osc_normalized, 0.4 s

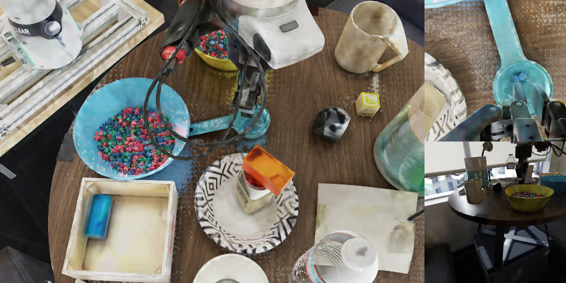R 578 50 61, 8 -8 -99, -41 90 -11, 15. Camera 742 -225 567, -29 34 -89, 76 65 0

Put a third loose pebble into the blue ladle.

[-0.238, 0.223, 0.097, 0.026, 0.030, 0.100, 0.66]
